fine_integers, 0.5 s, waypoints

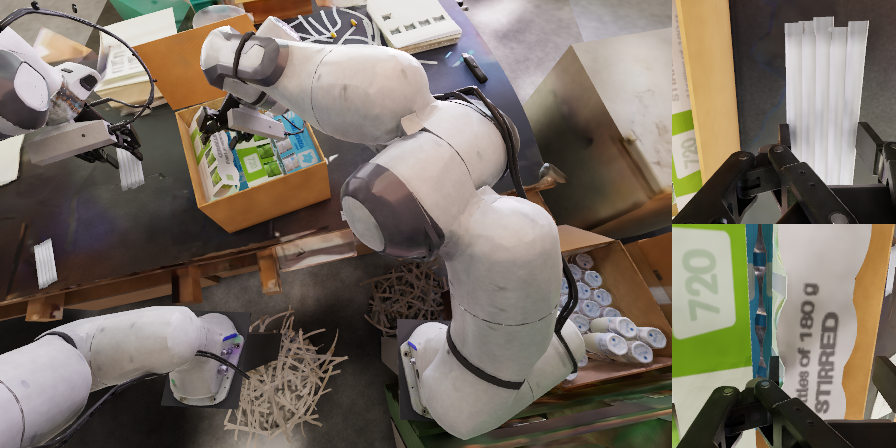R 492 287 206, -28 65 -71, -30 64 71, 70. L 402 469 264, -1 0 -100, -42 91 0, 51. Camera 43 -70 825, 35 5 -94, 4 -100 -4
49168,28691,20627,5950,-27096,-11244,6980,40238,46859,26385,6657,-30615,-18,5113

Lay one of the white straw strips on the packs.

49712,26657,21740,5930,-27072,-10928,7039,40438,46971,26289,6664,-30637,-41,3868
